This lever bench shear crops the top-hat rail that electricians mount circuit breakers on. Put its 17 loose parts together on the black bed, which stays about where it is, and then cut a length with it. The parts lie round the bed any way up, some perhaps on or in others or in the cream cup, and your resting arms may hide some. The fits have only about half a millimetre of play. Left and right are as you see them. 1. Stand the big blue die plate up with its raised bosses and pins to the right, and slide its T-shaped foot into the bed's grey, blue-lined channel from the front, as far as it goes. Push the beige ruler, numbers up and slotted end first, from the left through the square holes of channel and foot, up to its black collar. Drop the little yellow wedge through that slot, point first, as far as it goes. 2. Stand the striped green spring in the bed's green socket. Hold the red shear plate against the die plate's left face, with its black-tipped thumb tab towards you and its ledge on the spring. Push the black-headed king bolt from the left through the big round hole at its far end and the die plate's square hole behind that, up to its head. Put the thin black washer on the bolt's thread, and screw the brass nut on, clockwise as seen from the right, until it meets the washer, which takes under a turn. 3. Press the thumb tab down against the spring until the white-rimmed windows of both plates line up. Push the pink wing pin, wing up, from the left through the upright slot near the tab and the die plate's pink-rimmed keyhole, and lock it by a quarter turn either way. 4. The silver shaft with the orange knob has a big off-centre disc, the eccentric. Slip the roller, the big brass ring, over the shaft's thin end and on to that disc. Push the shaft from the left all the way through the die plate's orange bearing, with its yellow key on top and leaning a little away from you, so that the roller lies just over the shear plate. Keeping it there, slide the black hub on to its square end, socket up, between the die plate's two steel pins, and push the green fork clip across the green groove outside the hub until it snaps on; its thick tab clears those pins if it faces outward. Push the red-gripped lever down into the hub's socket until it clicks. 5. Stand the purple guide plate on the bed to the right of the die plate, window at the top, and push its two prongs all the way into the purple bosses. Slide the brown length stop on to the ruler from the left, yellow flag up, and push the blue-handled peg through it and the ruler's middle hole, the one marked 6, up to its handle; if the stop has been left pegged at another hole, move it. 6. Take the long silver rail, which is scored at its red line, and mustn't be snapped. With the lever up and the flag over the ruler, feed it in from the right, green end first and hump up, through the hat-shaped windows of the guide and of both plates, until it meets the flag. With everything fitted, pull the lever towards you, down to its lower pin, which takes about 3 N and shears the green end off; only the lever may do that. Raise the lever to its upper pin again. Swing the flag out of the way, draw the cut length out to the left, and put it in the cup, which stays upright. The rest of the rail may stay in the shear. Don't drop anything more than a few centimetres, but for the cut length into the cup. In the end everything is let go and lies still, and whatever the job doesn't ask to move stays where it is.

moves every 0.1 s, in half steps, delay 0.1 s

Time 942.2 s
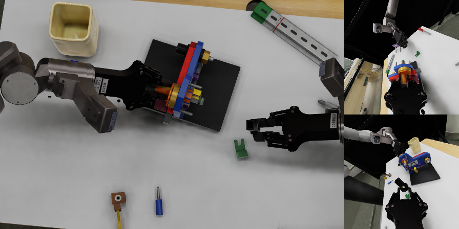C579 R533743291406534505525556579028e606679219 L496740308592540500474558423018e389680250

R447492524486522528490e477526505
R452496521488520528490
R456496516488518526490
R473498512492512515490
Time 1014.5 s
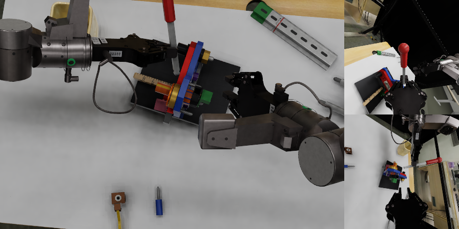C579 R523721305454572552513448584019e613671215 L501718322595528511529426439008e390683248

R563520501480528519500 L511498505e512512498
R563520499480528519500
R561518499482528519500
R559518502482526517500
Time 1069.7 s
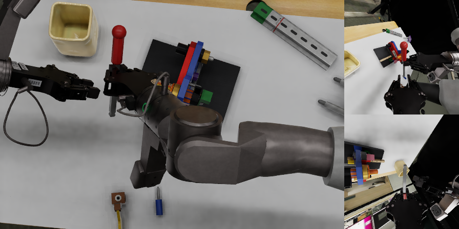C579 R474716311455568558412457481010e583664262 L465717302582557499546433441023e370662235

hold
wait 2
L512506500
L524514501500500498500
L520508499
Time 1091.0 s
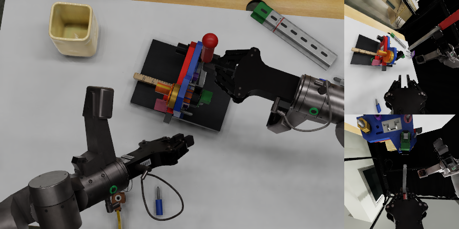C579 R510702310406502534467483407010e613657234 L504733284575549545563426476018e385689216

R499518496503496504491
R499516494503494504491
R499516496503494504491
R500514498
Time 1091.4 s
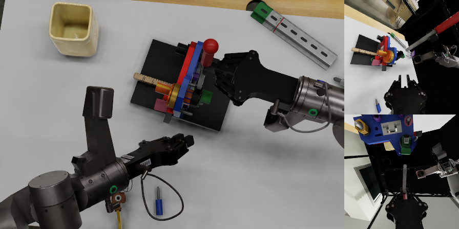C579 R510705309405498530471484406010e611659236 L504733284575549545563426476018e385689216

R498508498
hold
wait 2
R498508498
R498514498500500498491
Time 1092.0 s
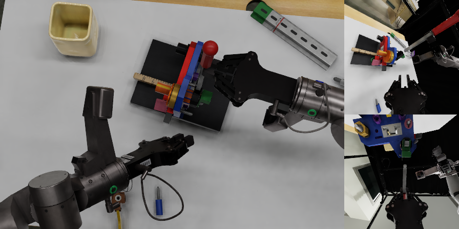C579 R509706309405498530471484406010e610660236 L504733284575549545563426476018e385689216

R498514498
R500510498
R500510498
R500510498
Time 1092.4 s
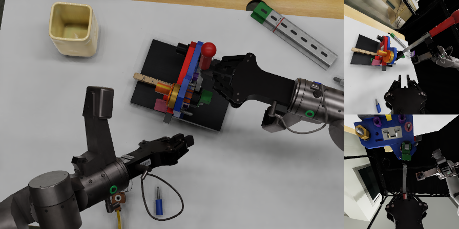C579 R509708309405499530471484406010e610661237 L504733284575549545563426476018e385689216

R500510498
R499512496
R499514496
R499516496
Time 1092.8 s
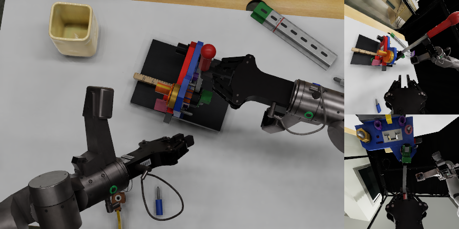C579 R509710309405499530470484406010e609662237 L504733284575549545563426476018e385689216

R499518496
R499518494
R499518494
R499516496
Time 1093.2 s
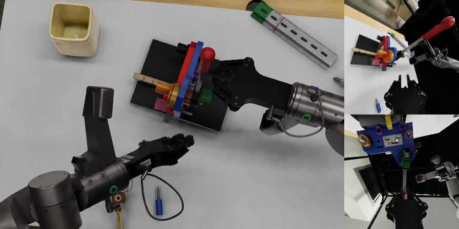C579 R509712309405498530470484406010e608663237 L504733284575549545563426476018e385689216

R499516496
R500500500500500500491
hold
hold
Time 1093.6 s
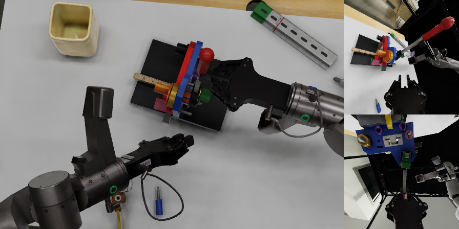C579 R508712309405498530471485406010e608664238 L504733284575549545563426476018e385689216

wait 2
R500504500
R500508500
R500510498
R500512498
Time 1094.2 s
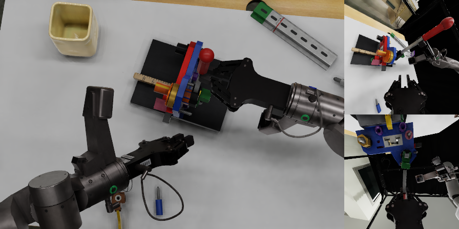C579 R509712309405497530471485406010e608664238 L504733284575549545563426476018e385689216

R499516496494500499491
R500500500500500500491
R500500500500500500491
hold
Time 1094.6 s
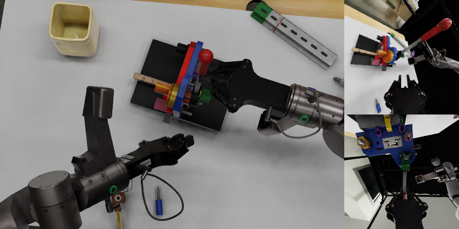C579 R508713308405497530471484406010e608664238 L504733284575549545563426476018e385689216

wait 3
R500502500
R500506500
R500508500
R500510498
R500512498496500499491
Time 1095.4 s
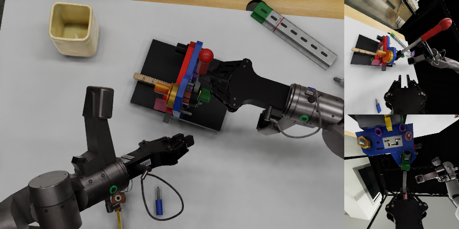C579 R508713309405497530471485406010e607664238 L504733284575549545563426476018e385689216

R501516496492500497491
R501516494493500497491
R499512494
R499508496
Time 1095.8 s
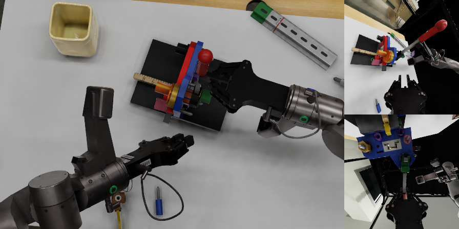C579 R509715309405499531470482406010e607665238 L504733284575549545563426476018e385689216

R499508496
R499504496
R499504496
R499504496
R499504496
R499504496
R499504496
R500504498
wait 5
R500504498
R500506498
R500510498
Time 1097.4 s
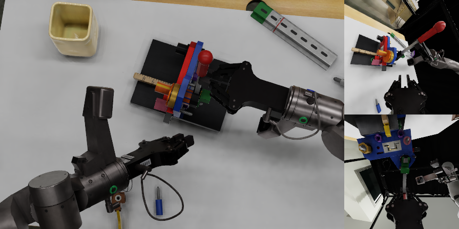C579 R508716308405498530470482406010e607665238 L504733284575549545563426476018e385689216

R499512496
R502512498
R500500500500500500491
hold
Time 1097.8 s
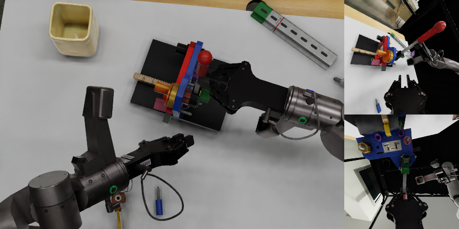C579 R508716308405498530471482406009e607665239 L504733284575549545563426476018e384688217

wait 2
R503502506494500501492 L489500508502502502500
R503504510486500504492 L478500517507504505500
R504504512486500504492 L456500533510506511500
R502504512486500504491 L443500542512508512500
R501504508490500503491 L454500535509504509500
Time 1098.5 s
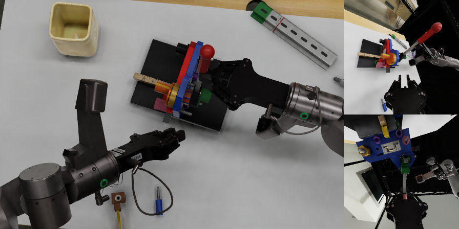C579 R509716311405498531471473408010e606666239 L497732289574550545565431469018e381685218

R500502502496500501514 L452500533508504511500
R500502502500500500511 L444498534508508513500
R500500502500500500508 L436498544510508515500
R506496501 L435500542508506515500
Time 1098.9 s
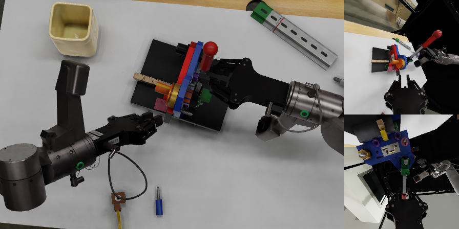C579 R509717311405498530471471409019e606666239 L487732296572553544569439462018e375678221

R514494498 L433498540508506515500e479464505
R518494497 L435498540508506513500
R524494497 L433500538506506513500
R529494494 L428502537506506515500
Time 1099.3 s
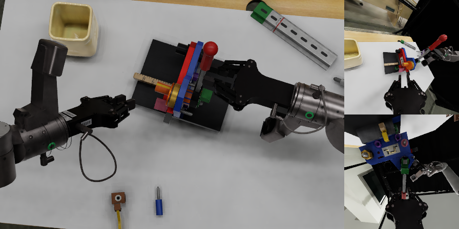C579 R512717309405498530472471408019e607665238 L475732302569558543572447455018e371670223

R532496495 L431498538506506515500
R526498496501504490500 L430500536504506516500
R522500499501504480500 L428498537504506514500
R520492499503502477500 L430498534504504514500
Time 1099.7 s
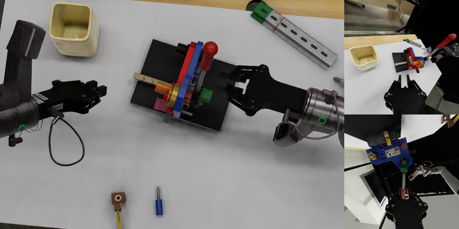C579 R517719307405506531469473409019e610662235 L462732309566563541574455450018e368662224

R524494501505504475500 L430496534504504514500
R528498496506506469500 L430494532504504514500
R520496499503504479500 L447496526504502512500
R522494499503504479500 L456494520501502510500
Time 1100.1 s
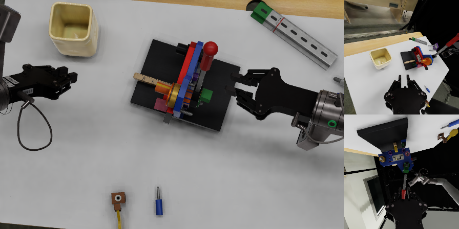C579 R522720306409523533462481409019e615654230 L449732314561568541577463447018e366656225

R532508495504504469500 L454492519501502508500
R540506494505504465500 L464494517501500506500
R540508494505506465500 L485498508e500504498
R540510494505506465505 L496498503
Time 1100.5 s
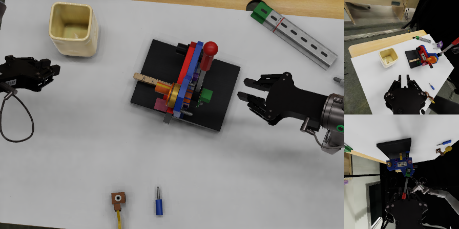C579 R530724304419545536456493411019e619649224 L444731317559570540577466446018e365654225

R539512492503506465505
R542512494503506465505
R541516492505504465500
R542518494505504465500
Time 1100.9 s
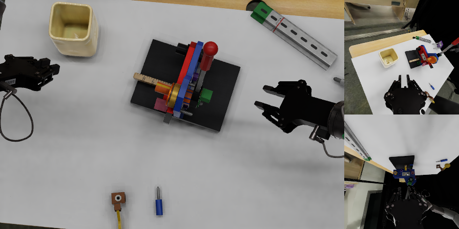C579 R539730302435565540453507412025e621645219 L443730317559570541577466446018e365655225

R541520492503504465500
R542522494503504465500
R542524494503504467500
R540524494505504467505
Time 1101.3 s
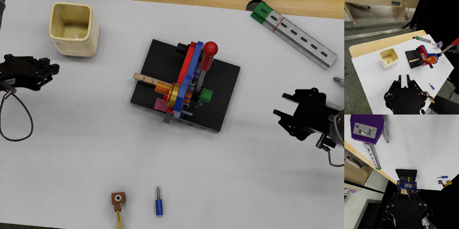C579 R549737300456579542454520414025e621644218 L443730317559570541577466446018e365655225

R539524492505506465505
R535526493503504465505
R533526493501502465500
R534528495501504465500
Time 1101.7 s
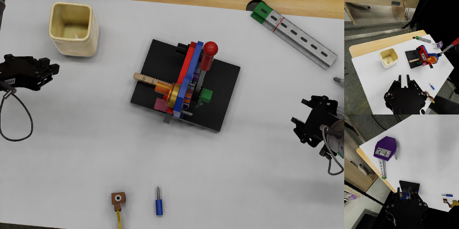C579 R559743298481587545458534416030e620645221 L443731317559570540577466446018e365655225

R530528496503504465500
R527530494503502465500
R525530494501502465500e477506562
R526528496501502465500e471508569
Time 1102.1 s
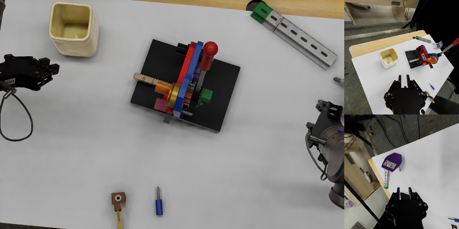C579 R567750296507588546465546418030e617648229 L443731317559570540577466446018e365655225

R527522506503502463500
R521522507503504465500
R515526504501504465500
R504518501499502482500e465504553
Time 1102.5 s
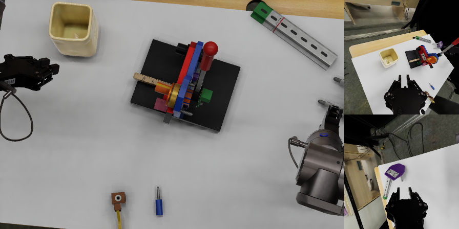C579 R573755297532582547476555420030e610652241 L443731317559570540577466446018e365655225

R506510511501498480500
R514508514504502473500
R504508512503500479500
R504506512500500488500e467494537
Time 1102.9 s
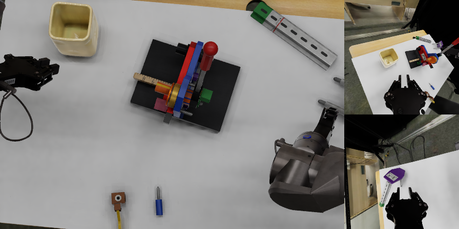C579 R575757298544576547484558420030e602653252 L443731317559570540577466446018e365655225

R506506511501500494500e472488530
R504502516503500493500
R506504511501500494500
R505508509501500496500
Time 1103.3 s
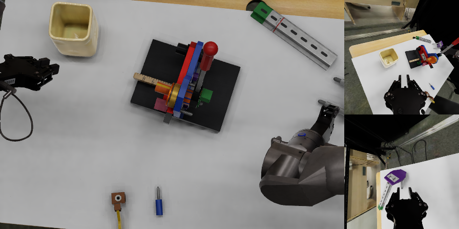C579 R577759299548574547487559421030e597653257 L443731317559570540577466446018e365655225

R505508507e479492521
R501504504e482488519
R499494508
R499496504
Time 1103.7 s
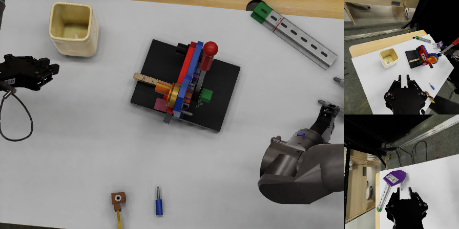C579 R578760300549573547488560421030e595652259 L443731317559570540577466446018e365655225

R499496504
R499496504
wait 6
R505510507500500498500
R510518515
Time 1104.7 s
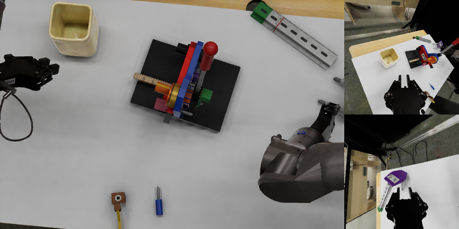C579 R578761301549573547487560421030e594652259 L443731317559570540577466446018e365655225

R512518516
R507510509
R507508505
R507512505
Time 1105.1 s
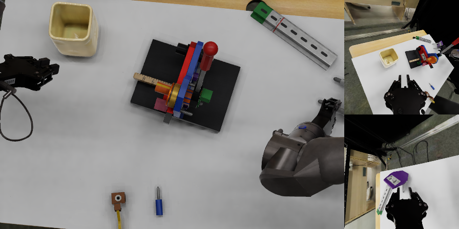C579 R579763303550573547487560421030e593653260 L443731317559570540577466446018e365655225

R509514507
R509512507
R509512505
R509510505
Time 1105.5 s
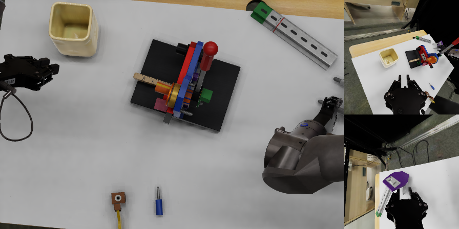C579 R581765305550573547487560421030e592653261 L443731317559570540577466446018e365655225

R506506501498500498470
R502502500500500498470
R500500502500500500482
R500502500500500500489
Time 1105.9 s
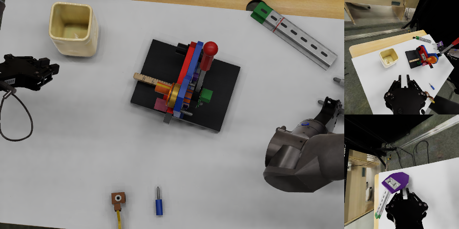C579 R581766305550573547488560421012e591653261 L443731317559570540577466446018e365655225

R500502500500500500489
R502500500500500500489
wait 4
R500490500
R500480500
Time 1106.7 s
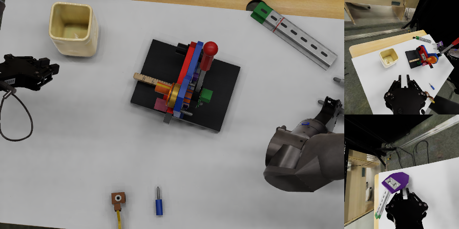C579 R581766305550573547487559420012e592653261 L443731317559570540577466446018e365655225

R490468503502498500490
R479462505503496504490
R454472503505490509490
R436482503506488511490
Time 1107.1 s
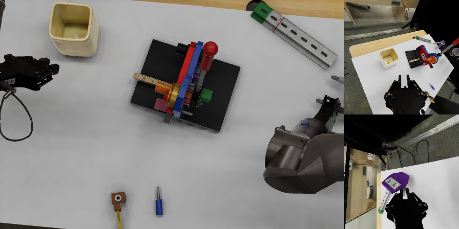C579 R577760305546574550489560421012e593650261 L443731317559570540577466446018e365655225

R425490499506488513490
R452494501505492509490
R453496495503492510490
R437492497506490511490
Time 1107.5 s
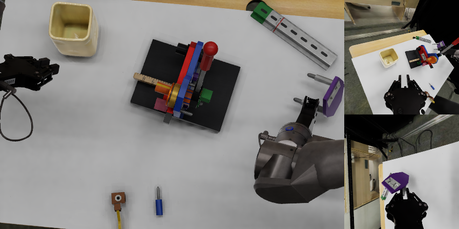C579 R566758305537575555489562422012e593650261 L443731317559570540577466446018e365655225

R423490497508488515490
R447494497505492509490
R449496495503492510490
R435494495506490513490
